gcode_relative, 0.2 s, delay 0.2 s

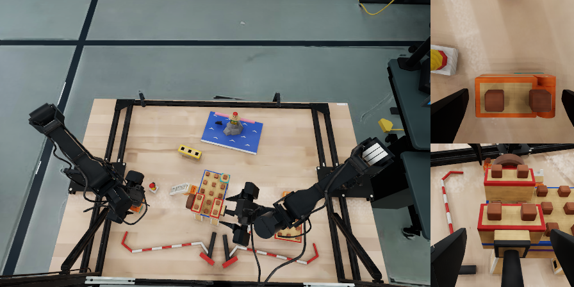R -150 -17 185, 21 84 -51, 97 -24 1, 69. L -100 327 48, -8 -25 -97, -95 30 0, 79. Camera -307 13 1034, 42 1 -91, 2 -100 0

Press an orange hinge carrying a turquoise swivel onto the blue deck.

T1 G91 G1 X0.0 Y0.0 Z0.0 A0.0 B0.0 C0.0 S68.0
T2 G91 G1 X-0.9 Y-1.3 Z-3.1 A0.0 B0.0 C0.0 S79.4
